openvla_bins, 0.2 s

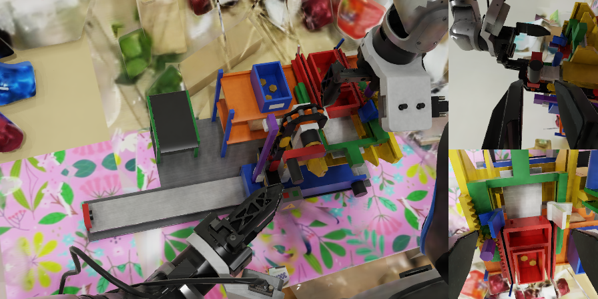R 165 -61 640, -16 47 87, -98 6 -21, 79. L 55 51 568, 72 -64 26, 4 41 91, 26. Camera 715, 10 -45 -89

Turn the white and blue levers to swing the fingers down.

127 128 129 128 128 127 249 128 128 128 128 128 128 85
